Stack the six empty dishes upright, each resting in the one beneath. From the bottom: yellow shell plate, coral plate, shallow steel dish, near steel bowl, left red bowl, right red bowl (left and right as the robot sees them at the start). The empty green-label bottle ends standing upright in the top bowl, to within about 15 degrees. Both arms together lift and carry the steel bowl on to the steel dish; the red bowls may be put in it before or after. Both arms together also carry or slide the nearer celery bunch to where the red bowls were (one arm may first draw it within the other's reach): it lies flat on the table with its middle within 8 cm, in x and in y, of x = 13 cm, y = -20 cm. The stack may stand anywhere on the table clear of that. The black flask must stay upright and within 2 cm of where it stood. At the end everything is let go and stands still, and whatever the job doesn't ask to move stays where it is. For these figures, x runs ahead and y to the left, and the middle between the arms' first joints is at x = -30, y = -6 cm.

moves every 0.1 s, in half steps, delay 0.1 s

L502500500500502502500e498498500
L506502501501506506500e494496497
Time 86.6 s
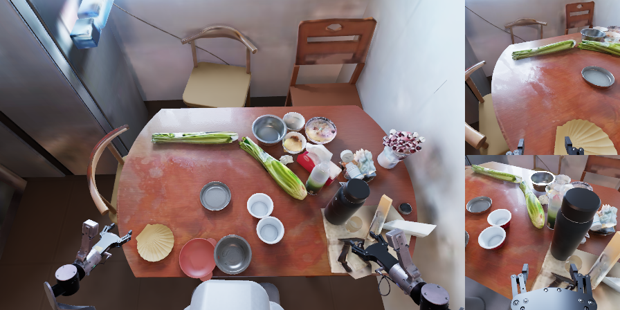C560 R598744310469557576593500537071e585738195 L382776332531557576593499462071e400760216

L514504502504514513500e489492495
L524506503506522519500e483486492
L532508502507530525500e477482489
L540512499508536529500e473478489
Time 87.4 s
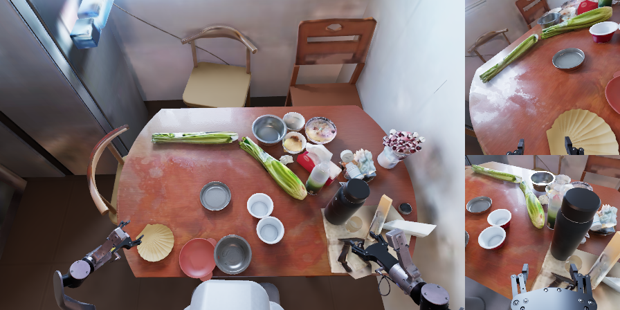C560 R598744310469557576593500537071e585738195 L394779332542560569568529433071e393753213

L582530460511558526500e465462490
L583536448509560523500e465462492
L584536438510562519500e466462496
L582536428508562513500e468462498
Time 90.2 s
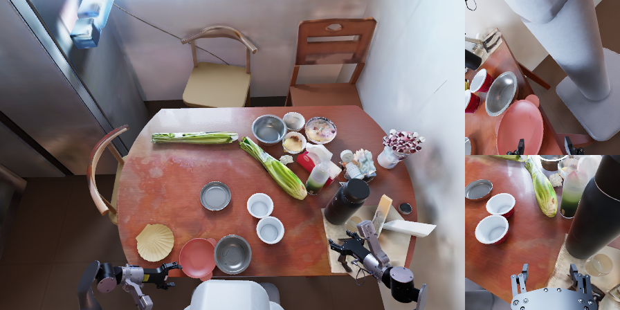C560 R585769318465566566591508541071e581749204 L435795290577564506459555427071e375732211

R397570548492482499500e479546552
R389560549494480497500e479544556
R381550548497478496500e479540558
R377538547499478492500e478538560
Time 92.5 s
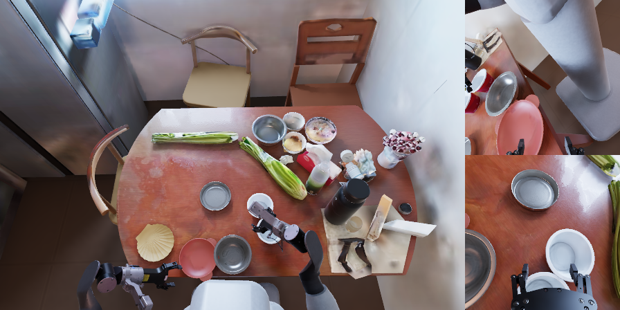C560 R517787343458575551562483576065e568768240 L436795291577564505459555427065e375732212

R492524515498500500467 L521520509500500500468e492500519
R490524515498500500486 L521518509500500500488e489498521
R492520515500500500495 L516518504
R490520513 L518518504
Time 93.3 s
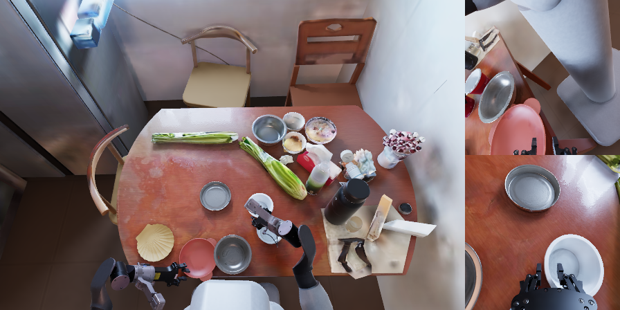C560 R514795348458575551562483576027e563769242 L444802293576564505459555427028e376737216

R493512507 L512508501
R496506503500500500473 L506506501500500500473
R498502500500500500473 L502502500500500500473
R500500500500500500484 L500502500500500502484
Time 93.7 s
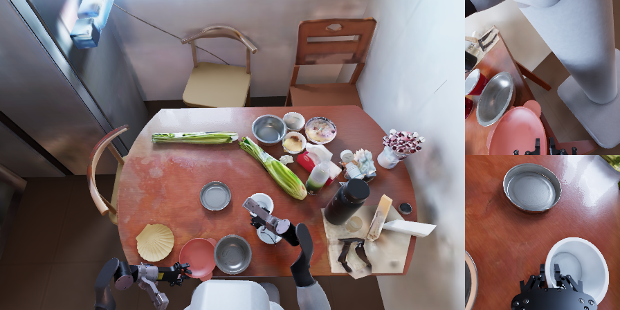C560 R512797350458576551562483576013e562770243 L446804293577564505459555427011e377739216

R500500500500500500490
R500500500500500500490
R500500500500500500490
R497486506 L482488498
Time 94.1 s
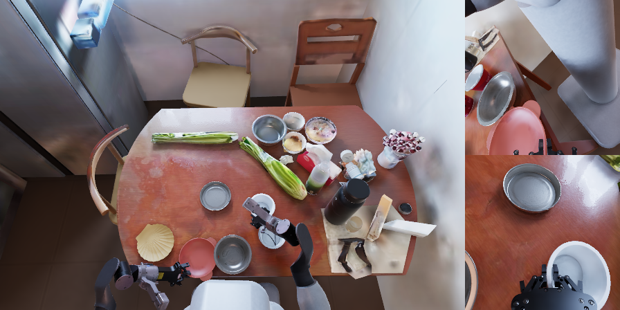C560 R512797350458575551562483576010e562770244 L446804293577564505459555427005e377738216

R497472512 L466474498
R497452510 L451462508
R499442506 L445456517
R500438504 L438456525
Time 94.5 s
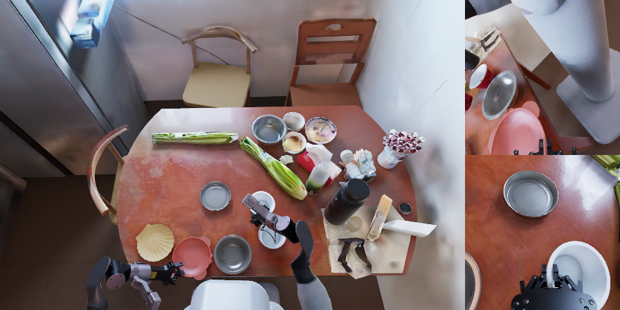C560 R512793351458576550562484576010e563769247 L440799293577564505459554427005e374734216

R501438504 L438456525
R500460502e529488526 L462474515e478462515
R502484502e519492512 L485494506e489478509
hold
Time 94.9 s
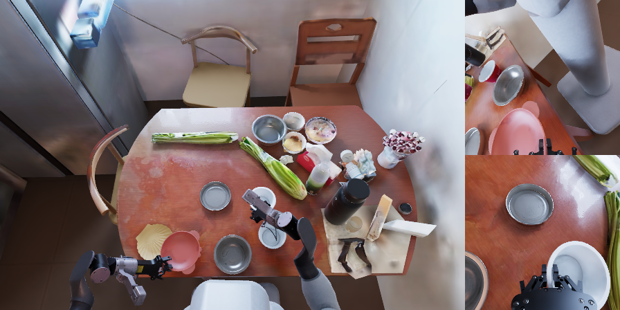C560 R512782351458575551562483576010e567767253 L430792297576565505459554427005e369726219

hold
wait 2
L475502519500486498496e507510489
L415508550502460500496e527530465
L364512560500438500496e541544447
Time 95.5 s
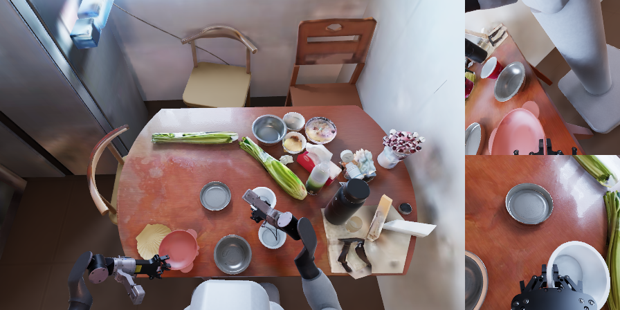C560 R512782351458575551562483576010e568767253 L425792300576565511464555424005e370727218

L378510539498446498496e538536454
L440506515500474498496e519518478
L485500504500494500496
hold
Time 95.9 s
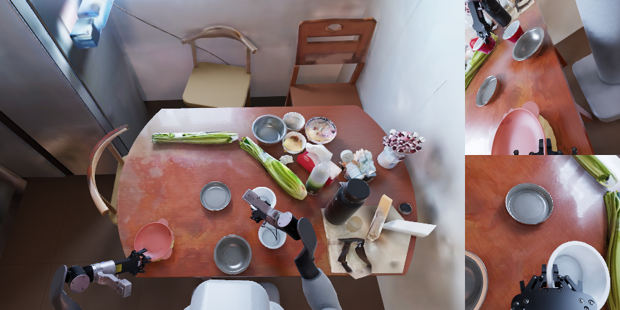C560 R512782351458575551562483576010e568767253 L407794306570564531486554417005e375732211

hold
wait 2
R489496495502492498490e507496505
R458486479509472495490e531486514
R426478450513444492490e559472526
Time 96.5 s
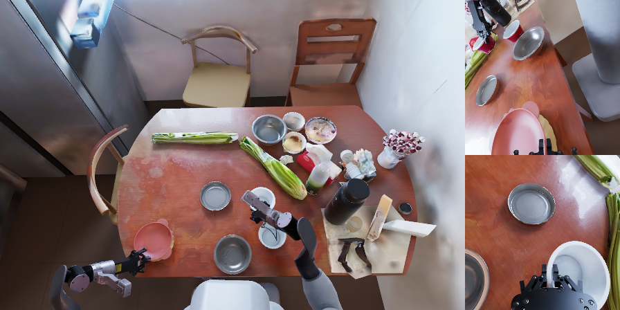C560 R510781350456575549558482579010e571766254 L407794306570565531486554417005e375732211

R412482414513424490490e580454534
R421496377509416491490e595440534
R444512350503416492490e597428528
R474522336495422493490e590420523
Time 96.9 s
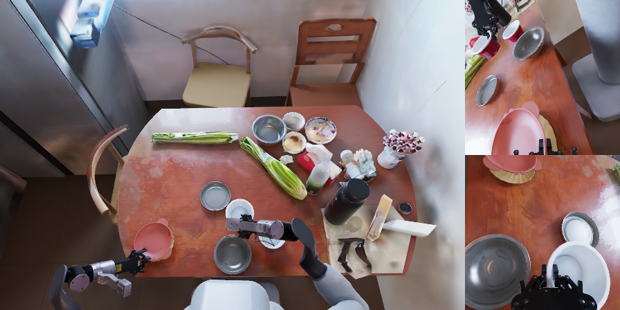C560 R492779329438574525508474596010e586757259 L407794306570565531486554417005e375732211

R499524347489436495490e575424515
R513518379486454498490e555436509
R515510425490474499490e534458504
R509504473496490498490e514482502
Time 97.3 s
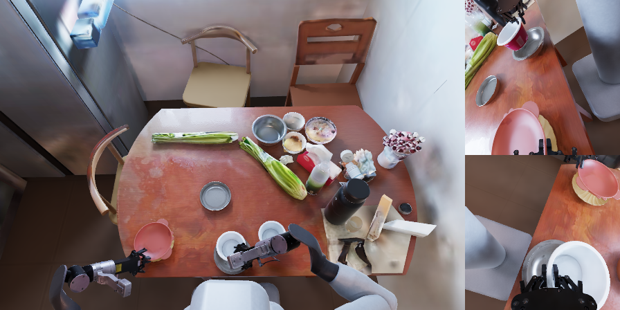C560 R491783300435575492468482593010e599744262 L407794306570565531486554417005e375732211

R502500496
hold
hold
hold
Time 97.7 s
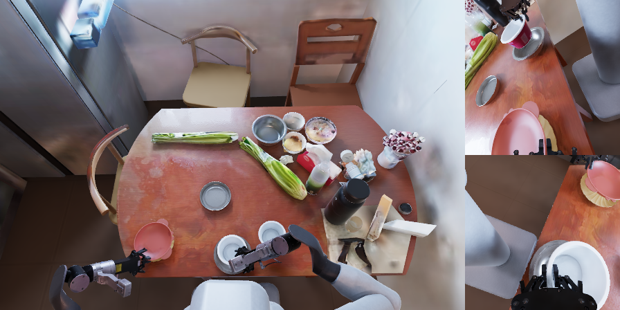C560 R491783298435576489465483592010e601742262 L407794306570565531486554417005e375732211

R500508498 L505510505
R500518496 L513518510
R502520496 L513520510
R502526496 L505516505e493494505
R502530498e506492501 L500516502e494492503
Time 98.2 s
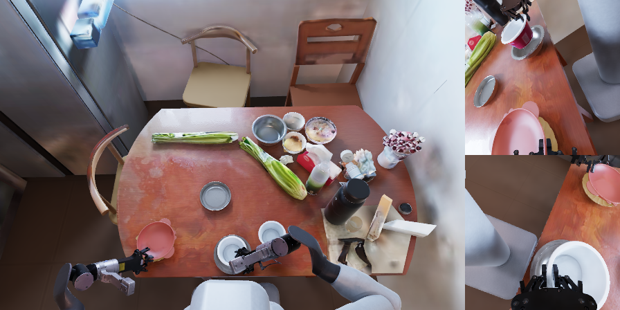C560 R491786297435575489465483592010e601742261 L409796308570565531486554417005e375733212

R502532498e506492501 L499518496
R504532500 L500516498
R502532502 L500514500
R500526498 L500514500
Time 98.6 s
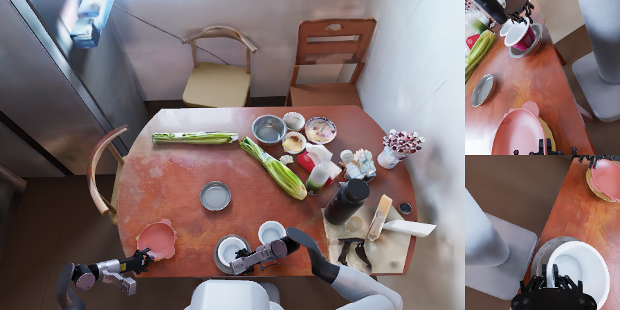C560 R492791297435576490465483592010e601741261 L409799308570565530486554417005e375733213

R498518498 L500514500
R498514498 L500514500
R500510500500500500514 L498510500500498500514
R500506500500500500512 L498506498500498500512
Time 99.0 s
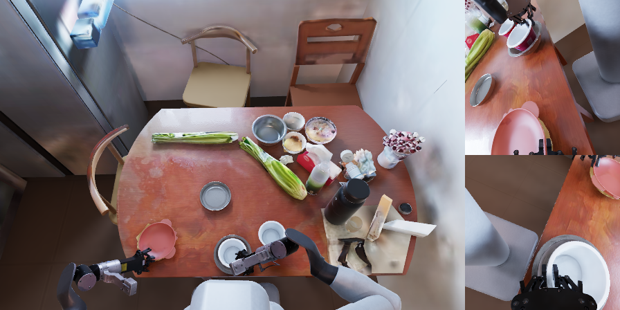C560 R492795297435576489465483592011e601742260 L410801308570565531486554417005e375734214

R500502500500500500510 L498504498500500500510
L498504498
L498504500
L498504500
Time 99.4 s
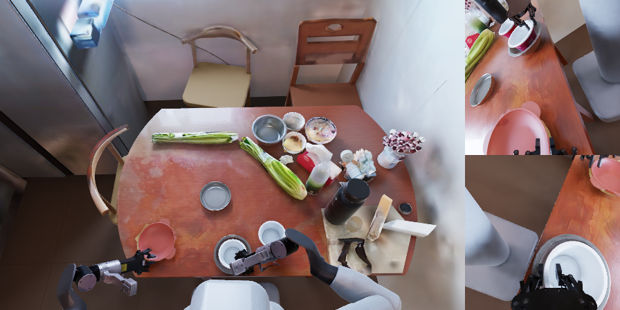C560 R492795297435576489465483592021e601742260 L410801308570564531487555417016e375734213

hold
R510486501 L489490495
R520472502 L477476489
R535444508502500500505 L462452483500500500511
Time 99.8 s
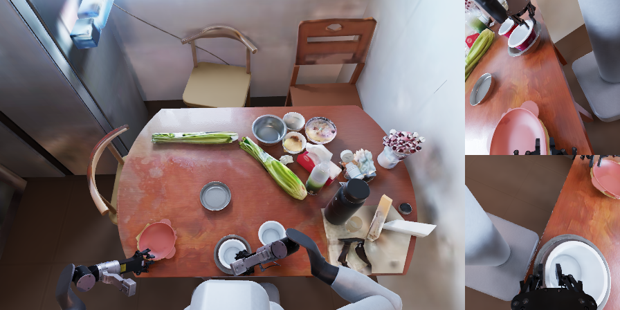C560 R493794297435575489465483592021e602741260 L408800307570564531487554417016e375733213

R545424512502500500505 L454432480500500500511
R531448514 L469456488500500502507
R513482510 L491486495e490476497
R502496502 Le494486499
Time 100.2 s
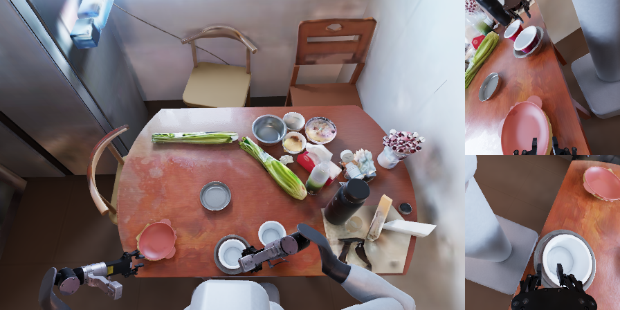C560 R499784298435575489465483592026e606735259 L401791304570565531487554417026e373727210

hold
hold
hold
hold
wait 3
